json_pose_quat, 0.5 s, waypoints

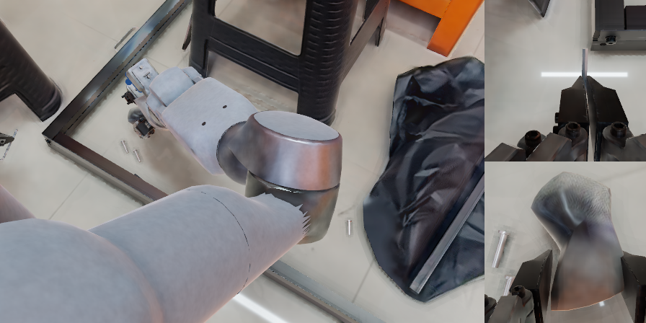R 391 184 34, 6 47 -88, 99 -14 0, 41. L 177 349 101, 52 6 -85, 11 -99 0, 3. Camera 83 -309 951, 35 27 -89, 61 -79 0
{"right": {"position": [0.391, 0.184, 0.034], "rotation": [0.160, -0.732, -0.636, -0.183], "gripper": 0.041}, "left": {"position": [0.177, 0.349, 0.101], "rotation": [0.016, -0.960, -0.051, -0.274], "gripper": 0.003}}

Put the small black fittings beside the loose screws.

{"right": {"position": [0.391, 0.184, 0.031], "rotation": [0.160, -0.732, -0.636, -0.182], "gripper": 0.070}, "left": {"gripper": 0.000}}
